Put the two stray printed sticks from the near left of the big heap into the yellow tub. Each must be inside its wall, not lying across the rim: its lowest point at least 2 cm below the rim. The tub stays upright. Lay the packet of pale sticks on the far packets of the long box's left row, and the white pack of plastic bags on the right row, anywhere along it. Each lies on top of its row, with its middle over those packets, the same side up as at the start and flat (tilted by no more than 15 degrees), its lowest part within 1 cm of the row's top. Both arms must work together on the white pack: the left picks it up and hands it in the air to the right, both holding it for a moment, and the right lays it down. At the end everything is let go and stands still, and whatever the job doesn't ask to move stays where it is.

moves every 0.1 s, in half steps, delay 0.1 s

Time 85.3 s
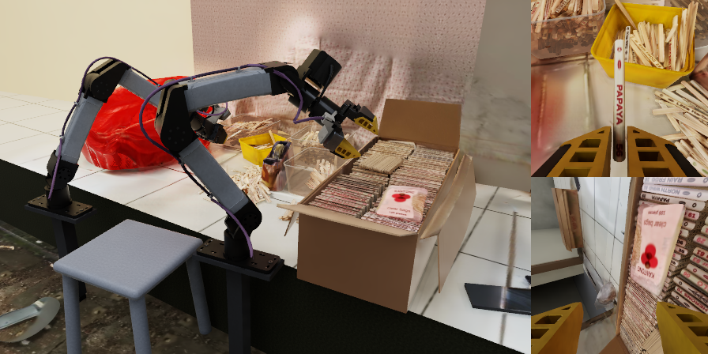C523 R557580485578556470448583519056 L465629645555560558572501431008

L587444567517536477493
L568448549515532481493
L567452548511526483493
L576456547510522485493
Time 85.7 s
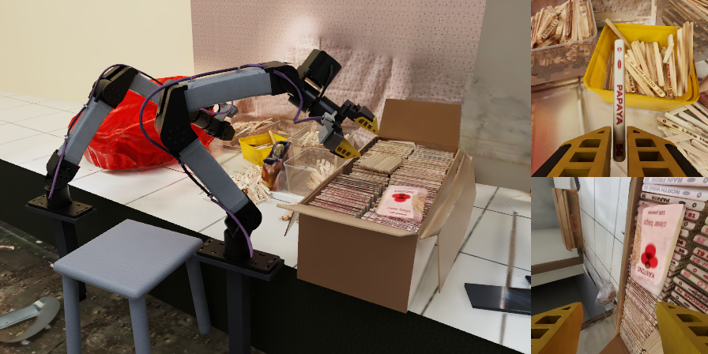C523 R557580485578556470448583519056 L473628655562555555566500425008

L585460552508518486493
L563474536504516491493
L549488523500516496493
L543490520499514498493
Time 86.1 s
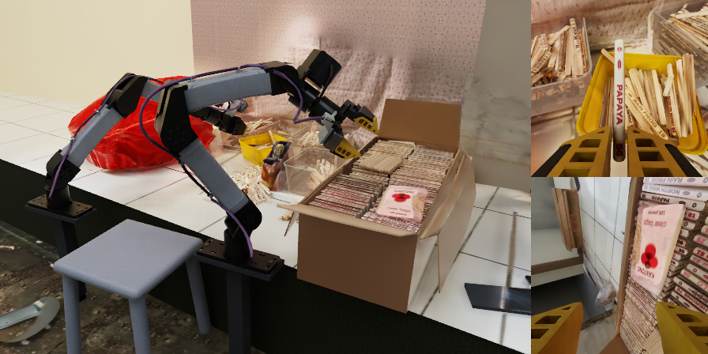C523 R557580485578556470448583519056 L484626662566551556565500424008

L544486522500514496493
L538486516500514496493
L533486510501514497493
L529486507501514497493
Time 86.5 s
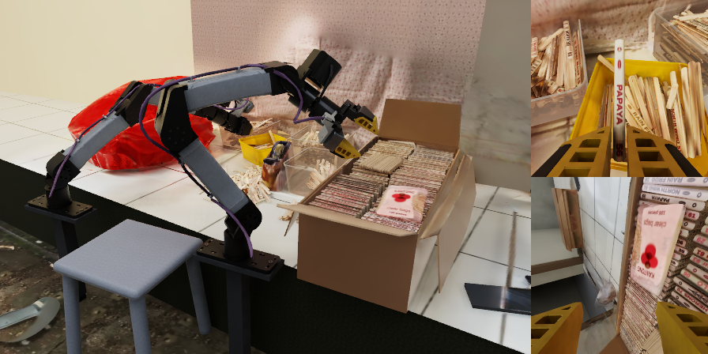C523 R557580485578556470448583519056 L489627666566551556565500424008

L526484506501514497493
L525484504500514496493
L525484504502514495493
L525486504502514495493
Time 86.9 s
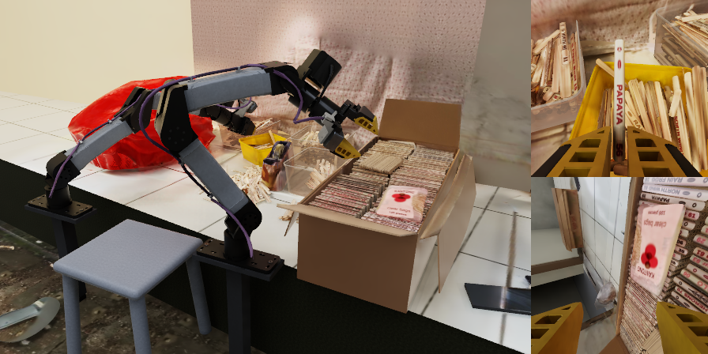C523 R557580485578556470448583519056 L491628668566551556565500424008

L521484500500514496493
L516484496500514496493
L512482493500514496493
L512478493502514495493
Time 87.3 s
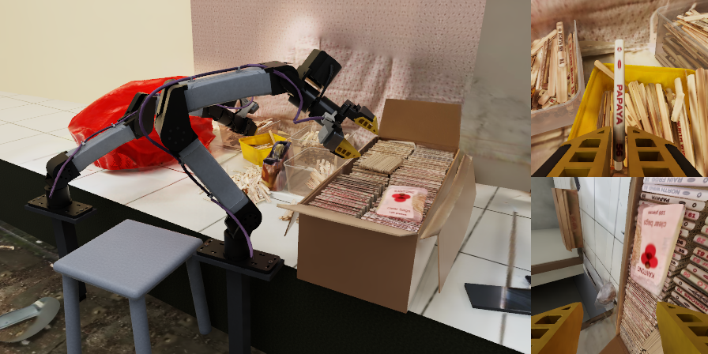C523 R557580485578556470448583519056 L492629669565552555565500424008

L513476495502514495493
L515474494503514494493
L515474494503514494493
L513476495503514494493
